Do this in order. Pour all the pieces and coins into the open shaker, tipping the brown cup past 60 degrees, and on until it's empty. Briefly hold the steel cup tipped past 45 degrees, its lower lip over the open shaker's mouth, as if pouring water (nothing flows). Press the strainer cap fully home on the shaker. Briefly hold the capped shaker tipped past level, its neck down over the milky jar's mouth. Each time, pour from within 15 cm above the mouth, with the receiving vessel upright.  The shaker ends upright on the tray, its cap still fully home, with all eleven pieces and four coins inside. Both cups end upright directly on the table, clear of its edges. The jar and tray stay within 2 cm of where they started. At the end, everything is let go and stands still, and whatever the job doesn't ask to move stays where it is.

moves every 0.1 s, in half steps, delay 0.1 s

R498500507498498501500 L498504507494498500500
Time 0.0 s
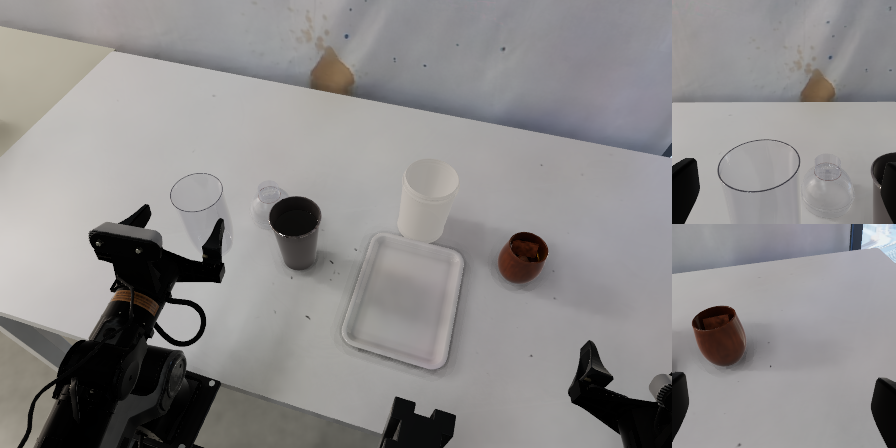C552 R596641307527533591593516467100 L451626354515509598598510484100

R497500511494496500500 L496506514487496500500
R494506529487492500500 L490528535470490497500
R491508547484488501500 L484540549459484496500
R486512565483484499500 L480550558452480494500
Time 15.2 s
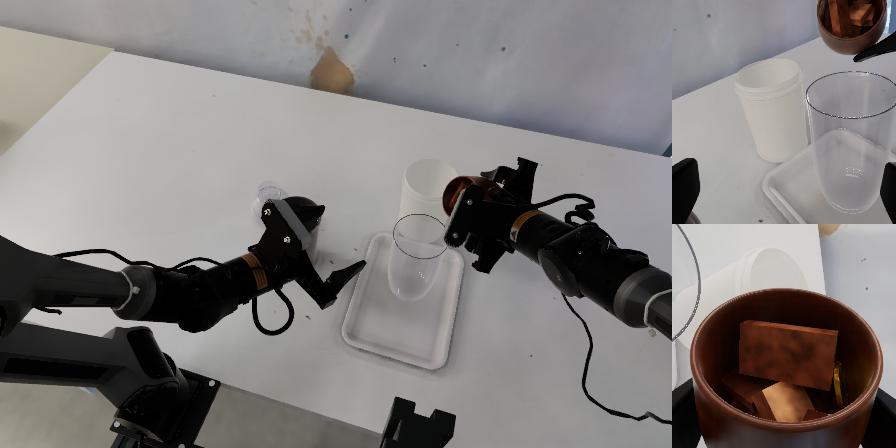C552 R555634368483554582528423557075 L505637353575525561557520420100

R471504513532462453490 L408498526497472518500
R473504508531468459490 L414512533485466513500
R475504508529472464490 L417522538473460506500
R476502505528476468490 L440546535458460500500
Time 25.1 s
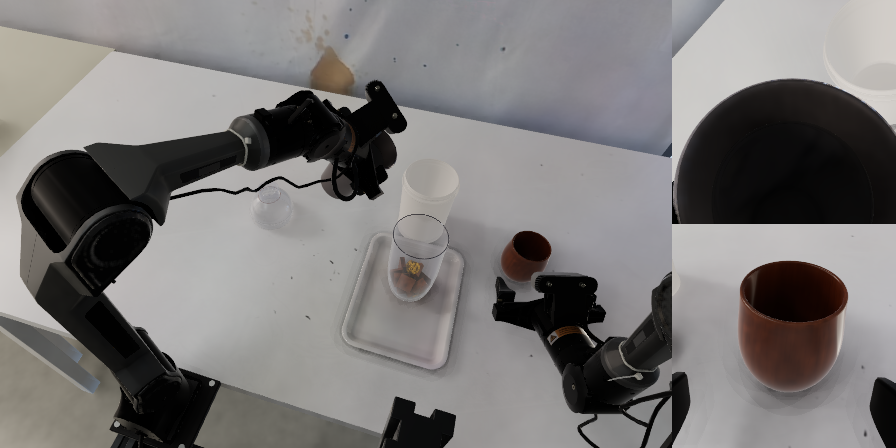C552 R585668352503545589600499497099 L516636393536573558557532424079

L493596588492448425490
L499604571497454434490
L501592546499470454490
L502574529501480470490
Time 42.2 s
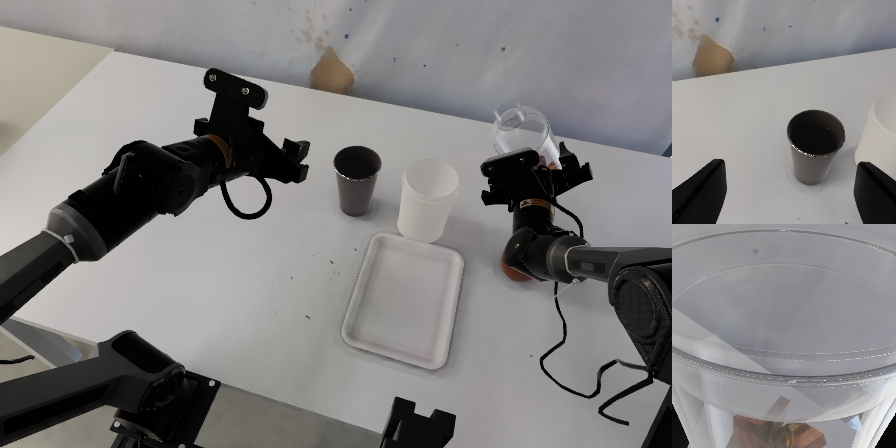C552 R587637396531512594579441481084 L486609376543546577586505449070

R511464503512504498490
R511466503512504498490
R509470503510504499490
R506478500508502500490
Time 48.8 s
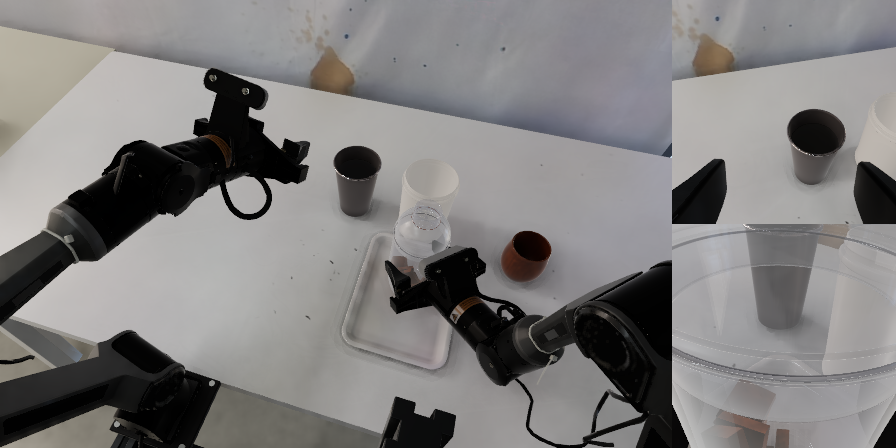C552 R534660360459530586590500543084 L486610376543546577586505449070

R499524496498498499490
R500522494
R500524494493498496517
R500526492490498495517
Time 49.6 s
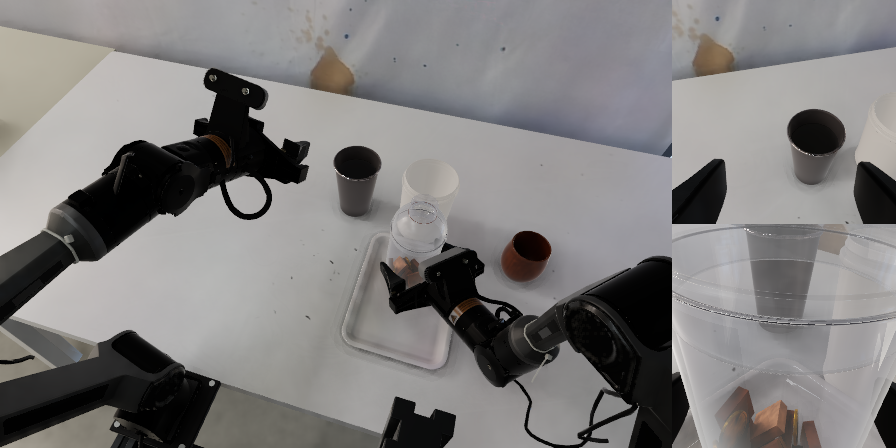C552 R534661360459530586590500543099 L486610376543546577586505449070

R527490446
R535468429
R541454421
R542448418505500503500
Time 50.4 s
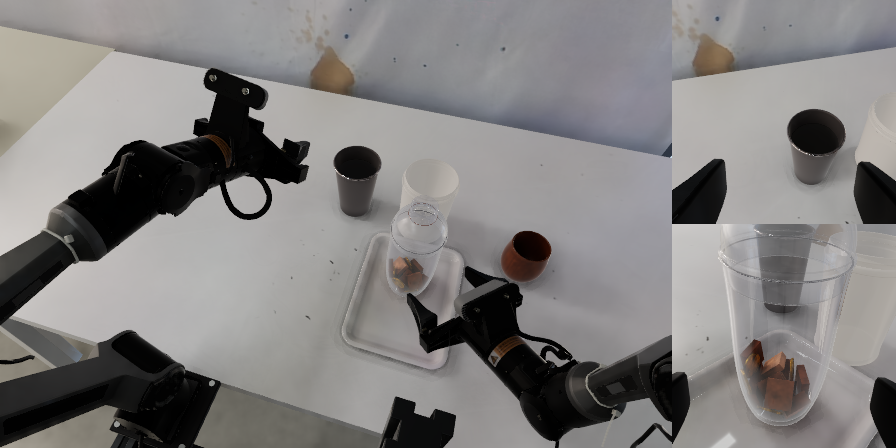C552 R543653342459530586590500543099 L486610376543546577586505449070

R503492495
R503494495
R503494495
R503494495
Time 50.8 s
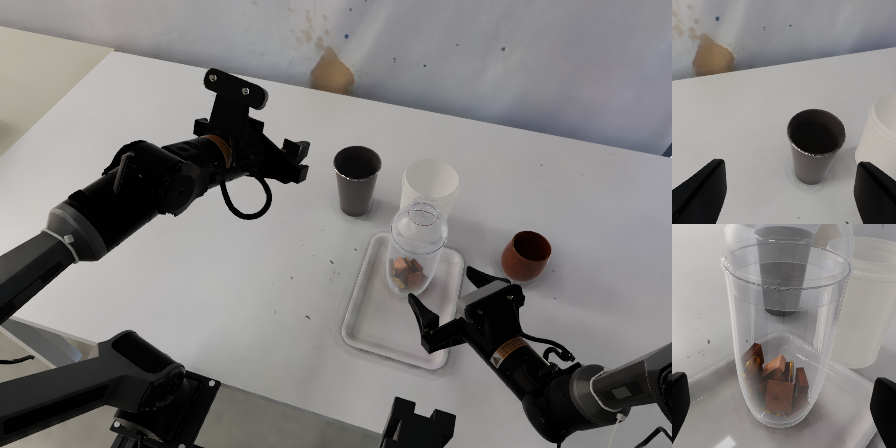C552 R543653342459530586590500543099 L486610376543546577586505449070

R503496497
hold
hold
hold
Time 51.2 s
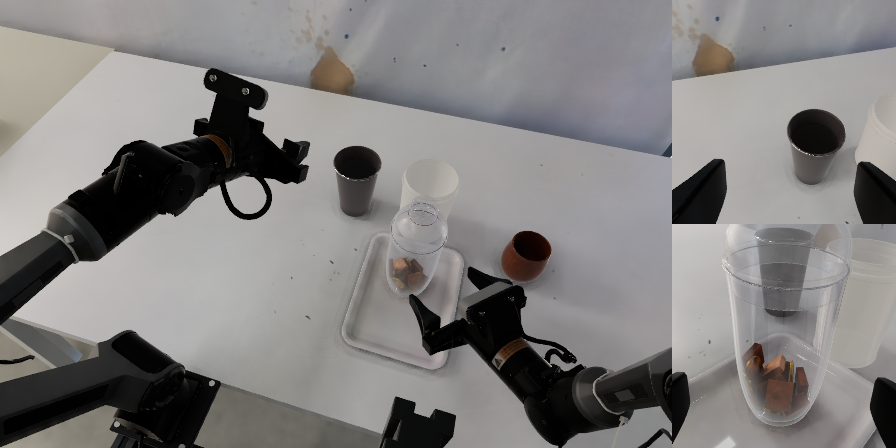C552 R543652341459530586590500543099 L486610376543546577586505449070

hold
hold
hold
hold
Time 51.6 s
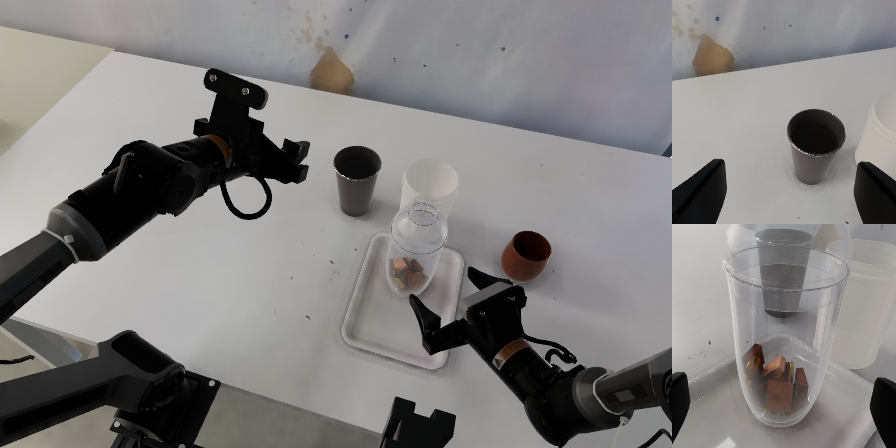C552 R543652341459529586590500543099 L486610376543546577586505449070

hold
hold
hold
hold
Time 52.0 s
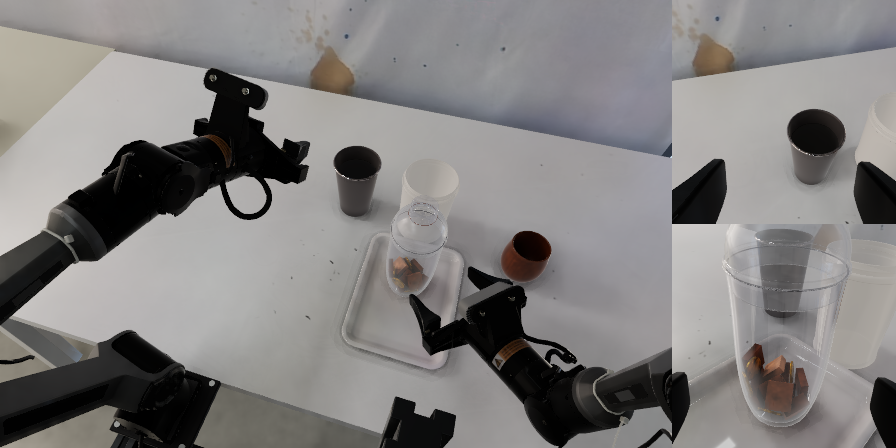C552 R543652341459529586590500543099 L486610376543546577586505449070

hold
hold
hold
hold
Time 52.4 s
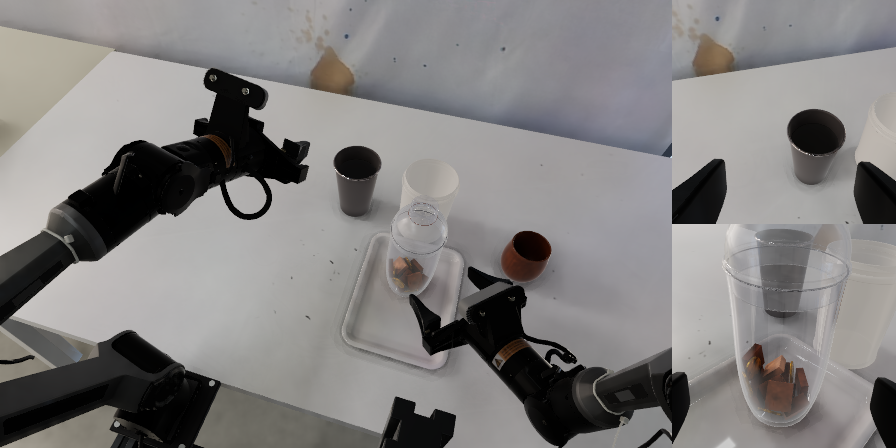C552 R543652341459529586590500543099 L486610376543546577586505449070

done
